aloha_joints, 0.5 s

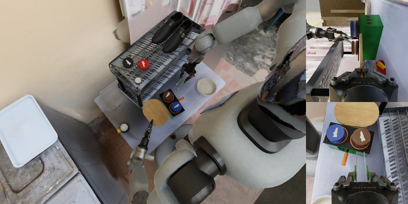R joints 33 39 -112 104 39 -15 -32, 352 -204 170, -3 32 -95, 99 10 0, 37. L joints 84 -55 4 -61 91 -20 -64, 273 117 77, 54 -84 0, 0 0 -100, 6. Camera 88 256 1091, 27 -21 -94, -62 -79 0
[1.471, -0.963, 0.062, -1.061, 1.595, -0.345, -1.122, 0.06, 0.576, 0.676, -1.955, 1.823, 0.688, -0.259, -0.550, 0.36]

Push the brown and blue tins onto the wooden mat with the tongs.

[1.474, -0.966, 0.059, -1.079, 1.591, -0.344, -1.108, 0.00, 0.576, 0.676, -1.955, 1.823, 0.688, -0.259, -0.550, 0.34]
